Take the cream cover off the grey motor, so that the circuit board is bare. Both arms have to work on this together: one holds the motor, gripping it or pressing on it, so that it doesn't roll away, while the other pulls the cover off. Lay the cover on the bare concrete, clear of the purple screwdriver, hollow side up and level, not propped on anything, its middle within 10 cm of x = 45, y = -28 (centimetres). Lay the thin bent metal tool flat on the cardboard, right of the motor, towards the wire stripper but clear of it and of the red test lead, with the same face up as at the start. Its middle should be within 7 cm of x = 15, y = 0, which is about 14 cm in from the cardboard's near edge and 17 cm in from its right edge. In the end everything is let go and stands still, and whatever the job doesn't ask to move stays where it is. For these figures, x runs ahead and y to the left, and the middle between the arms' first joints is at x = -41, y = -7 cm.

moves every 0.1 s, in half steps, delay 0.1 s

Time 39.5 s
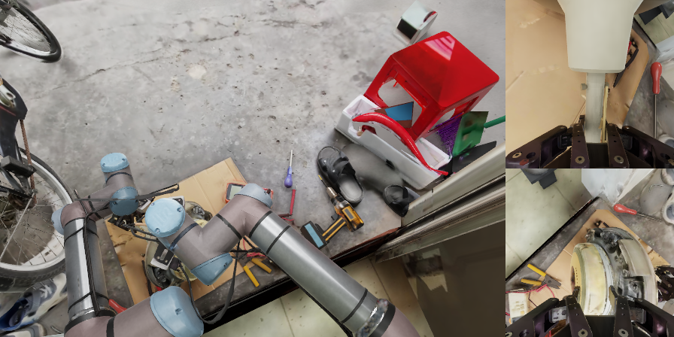C565 R451721293492600503407491536050 L393770315496592460455463419029

R496510501
R496510501
R498508499
R498506499
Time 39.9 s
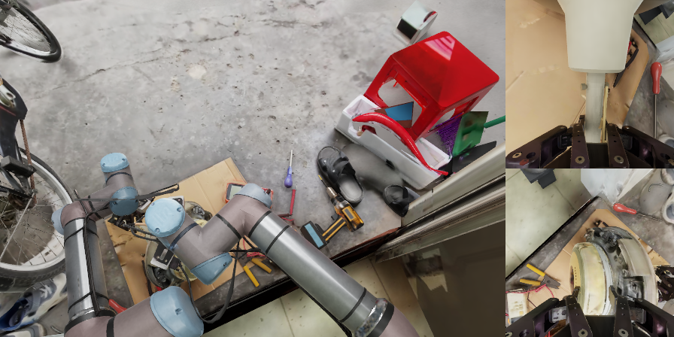C565 R451722293492600503407491536050 L393770315496592460455463419029

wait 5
R499504498
R501506498
R501506498
R502508499
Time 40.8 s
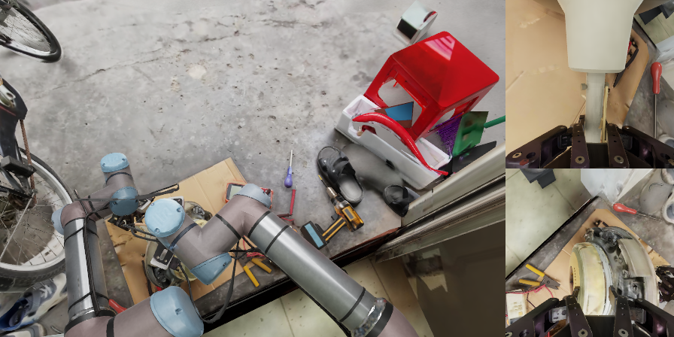C565 R450723293492600503407491536050 L393770315496592460455463419029

R502508499
R502508499
R502506499
R502506499
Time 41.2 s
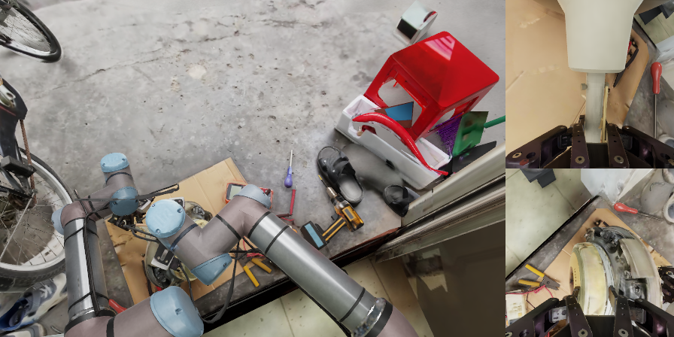C565 R450724293492600503407491536050 L393770315496592460455463419029

R502504499
R502504499
R500500500
hold
